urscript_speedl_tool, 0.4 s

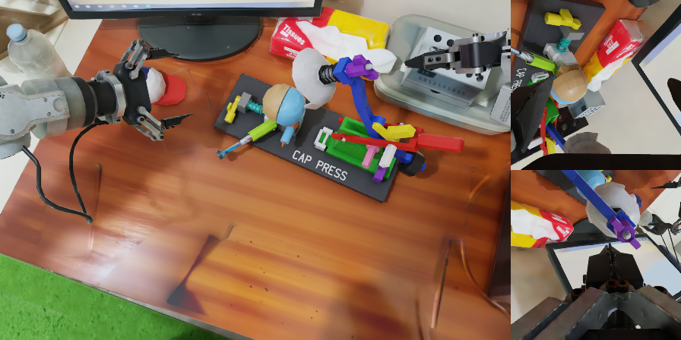R 192 525 307, -62 73 30, -77 -48 -42, 0. L -111 691 365, 70 56 44, -16 -48 86, 91. Camera 842, 0 95 31, 100 0 0

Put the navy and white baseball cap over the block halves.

speedl(in_tool([0.000, 0.000, 0.000, 0.00, 0.00, 0.00]), a=5) # right
rq_move(255) # right
speedl(in_tool([0.140, 0.036, -0.012, 0.42, 0.18, -0.04]), a=5) # left
rq_move(0) # left
